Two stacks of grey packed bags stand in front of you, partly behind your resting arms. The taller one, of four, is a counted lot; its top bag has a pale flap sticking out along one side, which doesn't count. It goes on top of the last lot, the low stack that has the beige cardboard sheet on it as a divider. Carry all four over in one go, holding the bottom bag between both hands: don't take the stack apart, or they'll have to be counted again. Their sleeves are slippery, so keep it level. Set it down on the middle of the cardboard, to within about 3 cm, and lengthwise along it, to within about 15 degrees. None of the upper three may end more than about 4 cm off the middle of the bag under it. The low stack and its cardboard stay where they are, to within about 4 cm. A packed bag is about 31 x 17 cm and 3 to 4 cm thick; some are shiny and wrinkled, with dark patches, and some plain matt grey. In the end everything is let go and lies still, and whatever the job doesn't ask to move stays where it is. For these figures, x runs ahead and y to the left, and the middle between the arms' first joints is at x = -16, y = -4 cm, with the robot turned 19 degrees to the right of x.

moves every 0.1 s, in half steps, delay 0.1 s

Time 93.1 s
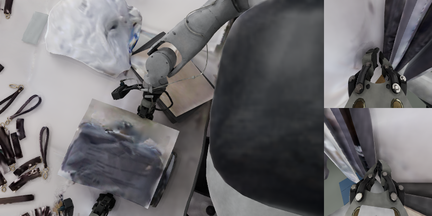C578 R481729285469567433529574561000e559654368 L452734226529569567528427563000e493650151

R503516490
R501514493
R500516494
R501518491
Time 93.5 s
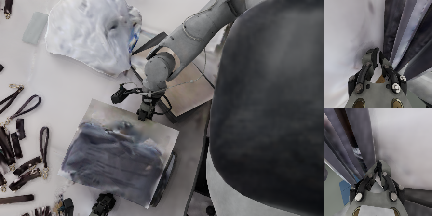C578 R480732282469567433529574561000e557657366 L452734226529569567528427563000e493650151

R501518491
R502514495
R502512495
R502512495
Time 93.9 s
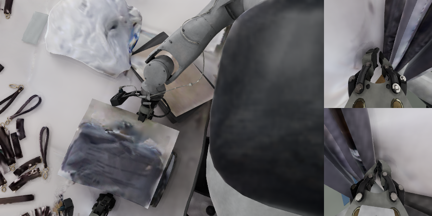C578 R479733281469567433529574561000e556658365 L452734226529569567528427563000e493650151

R503510497
R504508500
R505508502
R505506502
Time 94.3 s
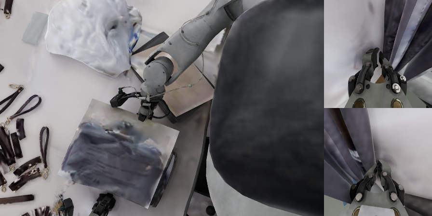C578 R479734280469567433529574561000e556659364 L452734226529569567528427563000e493650151

R505506502
R505506502
R503506503
R502504504
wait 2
